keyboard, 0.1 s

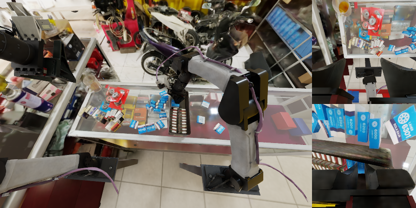R 108 517 292, -35 90 -27, 9 32 94, 15. L -334 250 242, 5 88 47, 100 -1 -8, 87. Camera 550, -2 88 48, 100 2 0

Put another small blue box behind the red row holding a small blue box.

R> s5 x15
